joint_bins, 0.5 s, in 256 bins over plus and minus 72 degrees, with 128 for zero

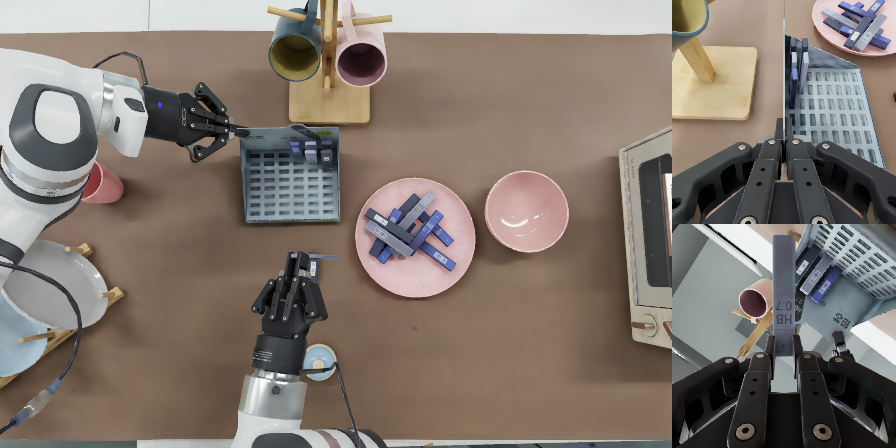R joints 49 15 16 -121 -96 105 -83, 463 57 180, 97 -16 -19, 2 80 -59, 18. L joints -1 29 -12 -91 -52 116 108, 683 157 132, 1 -77 -63, -100 -1 0, 3. Camera 439 -1 854, 12 0 -99, -1 -100 0

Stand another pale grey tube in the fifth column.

121 134 124 131 109 136 158 1 128 128 128 128 128 128 128 0
